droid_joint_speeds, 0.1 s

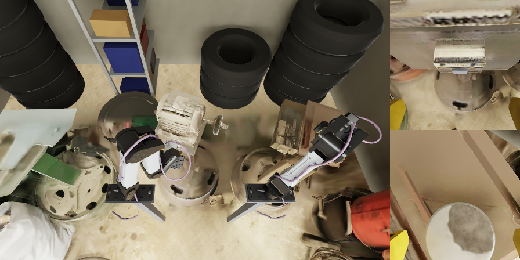R joints -51 107 57 -6 1 1, 269 -653 1205, 34 -46 -82, -80 -60 1, 94. L joints -54 110 10 48 -27 -26, 215 144 1118, 69 -17 -70, -29 -96 -5, 94. Camera -199 35 2120, 48 -1 -87, -1 -100 1

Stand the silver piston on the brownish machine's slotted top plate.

[-0.01, -0.23, 0.05, -0.25, -0.01, 0.00, 0.00, 0.00, 0.00, 0.00, 0.00, 0.00, 0.00, 0.00]
